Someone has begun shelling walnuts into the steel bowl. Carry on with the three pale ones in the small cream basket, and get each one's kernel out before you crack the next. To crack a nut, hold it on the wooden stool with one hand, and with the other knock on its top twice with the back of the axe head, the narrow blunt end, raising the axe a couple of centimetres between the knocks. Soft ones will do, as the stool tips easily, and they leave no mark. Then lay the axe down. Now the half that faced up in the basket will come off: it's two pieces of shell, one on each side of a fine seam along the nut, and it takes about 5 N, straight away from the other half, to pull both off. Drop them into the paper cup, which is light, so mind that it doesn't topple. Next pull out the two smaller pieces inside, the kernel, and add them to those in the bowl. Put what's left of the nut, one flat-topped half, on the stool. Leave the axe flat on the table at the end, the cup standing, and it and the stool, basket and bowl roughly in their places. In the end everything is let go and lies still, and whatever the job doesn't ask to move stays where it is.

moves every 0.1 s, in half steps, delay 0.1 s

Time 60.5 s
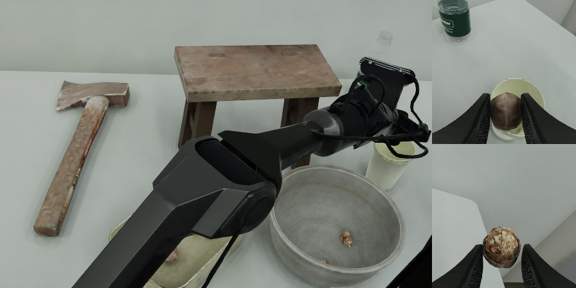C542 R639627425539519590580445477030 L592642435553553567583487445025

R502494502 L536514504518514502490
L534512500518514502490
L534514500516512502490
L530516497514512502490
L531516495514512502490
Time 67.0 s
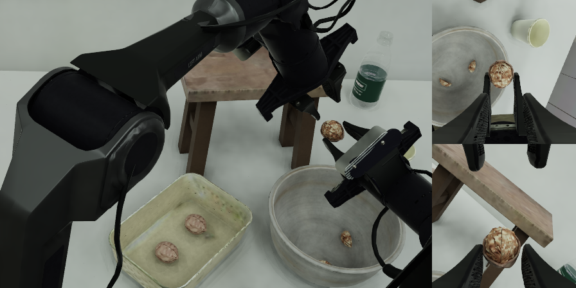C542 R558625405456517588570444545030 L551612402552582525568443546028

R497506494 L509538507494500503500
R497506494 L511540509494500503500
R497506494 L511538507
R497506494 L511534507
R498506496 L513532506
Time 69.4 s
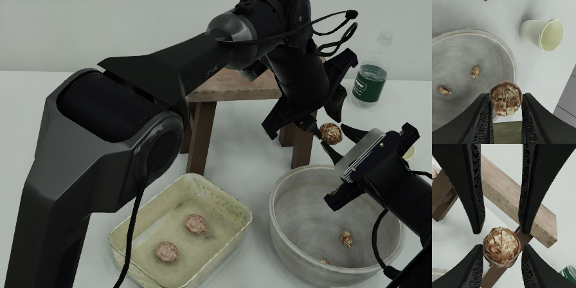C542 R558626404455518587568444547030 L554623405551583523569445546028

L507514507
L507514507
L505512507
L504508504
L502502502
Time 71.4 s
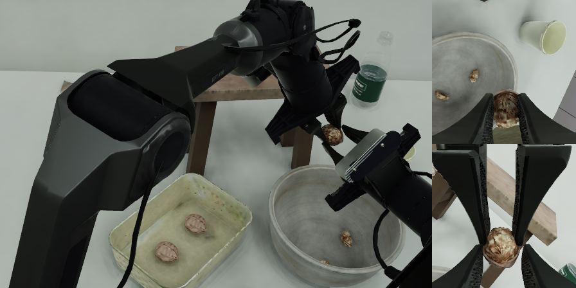C542 R558627404456519588568444547030 L556626406550583523569445546020

R496498500 L492488495
R498498500 L491484493
R498498500 L487478490
L487478490
L487474490
L485472490
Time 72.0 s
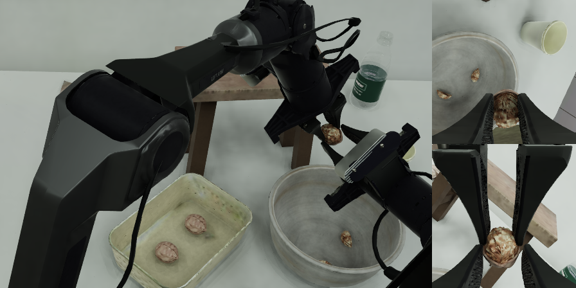C542 R558626404455518587568444547030 L556625406550583523570445546020

L483470488
R502504500 L483468486
R504504500 L481464486
R504506500 L483466486
R506508501 L485468486
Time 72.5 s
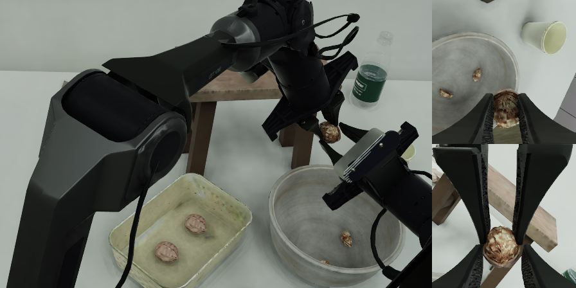C542 R557625404454517587568444547030 L554624406549584524570446546020

R506508501 L487468489
R506508501 L489470489
R506508501 L489470489
R506508501 L489470489
R504506500 L493478493
L496492502
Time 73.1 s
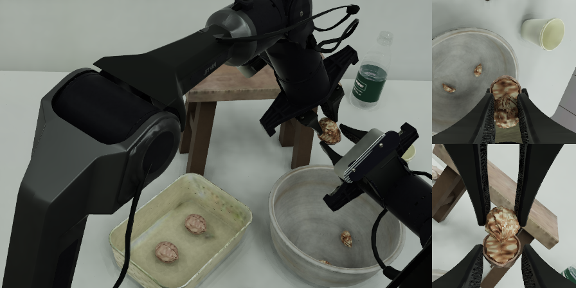C542 R557626404455518587568444547030 L553620404550583523570445545019

hold
hold
hold
R508492515495502509490 L480508482
R517486528490504517490 L456512461
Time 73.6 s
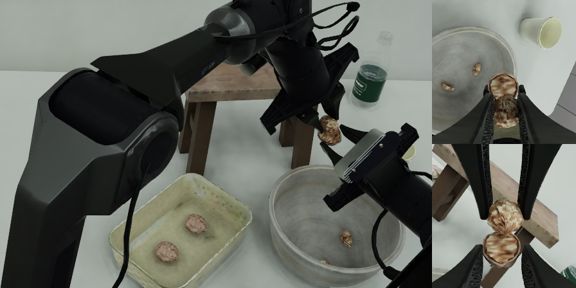C542 R558626405456519588569445547030 L552620403550584523570446546019

R520482536485506524490 L443516451
R522470541485506528490 L461532451504500504490
R525464545485506530490 L481550452503498508490
R524466539485506526490 L495556457503498512490
R515466546485504526490 L514562465500500516490
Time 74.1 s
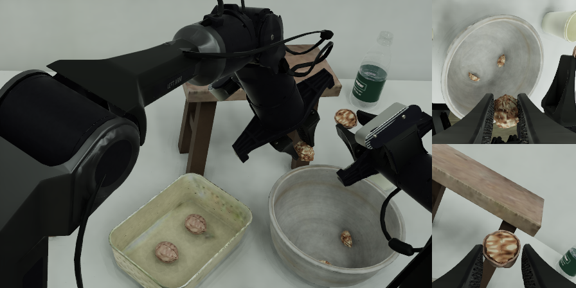C542 R565624412459522588580461547030 L544625393547585522571448547019

R508462555483502526490 L529566473500500518490
R504462555485502524490 L534566480500500516490
R483464559486498521490 L536576488498498518490
R463468562486496519490 L535578496498498518490
R452474567484494516490 L536576500500498518490
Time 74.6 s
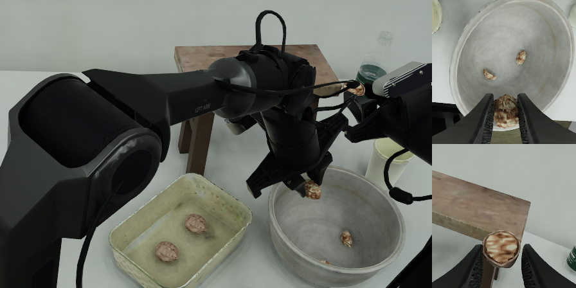C542 R566617425458525587586483547030 L549639387536591520577459549019

R442484566485492512490 L539566510500500514490
R437492563487490509490 L540560519503500512490
R433494561487490507490 L540556523503502510490
R433498561489492507490 L540556525501502510490
R435500561487494507490 L537556526501502510490
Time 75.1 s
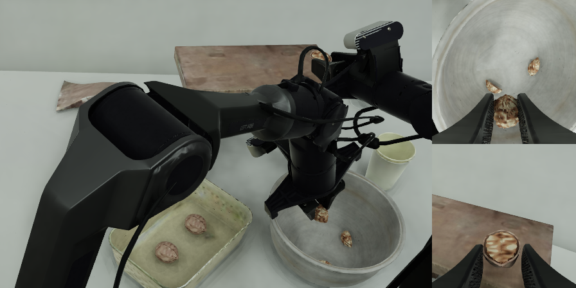C542 R554616439451531582585495552030 L557651390528594519580466550019

R435500561487494505490 L535558526501500510490
R444518550490494503490 L534562524499500512490
R455536539494496501490 L534566524499502512490
R471542521 L526560519499502512490
R483536510 L521552512499502510490
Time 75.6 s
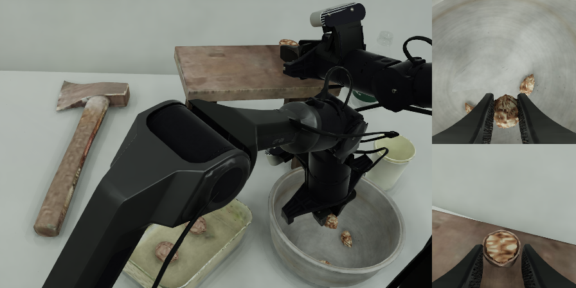C542 R545621449450536579585501553030 L563661396524595519581470551019

R488518503 L513546506499502508490
R490508501 L510544503
R492504499 L506534499
R492502499 L506522499
R492502497500498500516 L506510501504502500516
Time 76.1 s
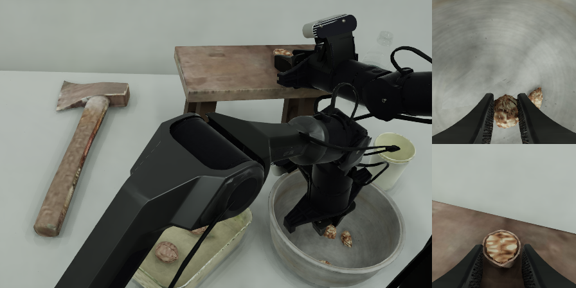C542 R544625450449535579584501554030 L565668397520596517582474551019

R492502497500498500516 L508506501504502500516
R492502497500498500510 L508506501504502500510
R492502497 L506508499
R494500497 L506508499
R494498497 L502506498
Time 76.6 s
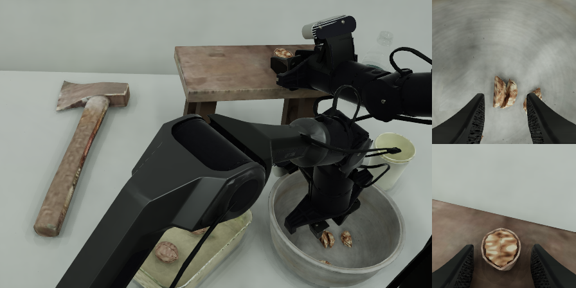C542 R544626450449536579584501554045 L565668397520596518582473550034

R494498497 L500506500
R496498500 L498504500
R498494500 L487478489500502502500
R500490498 L476450477502504504500
R500488498502500502500 L467426468504506504500
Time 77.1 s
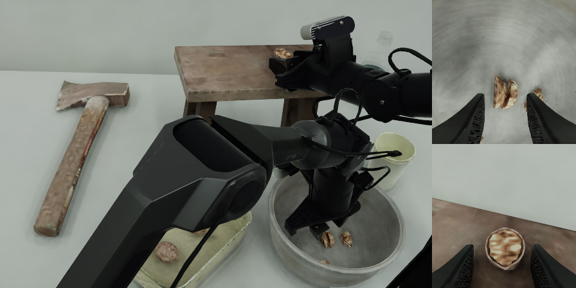C542 R544626450449536578584501554045 L565668397520596519583473550034

R500488498 L475434475504506504500
R500486496 L467438470504506504500
R502482496 L460438465501506506500
R502480496504500500500 L452430460501506508500
R502480496 L463442470501506506500
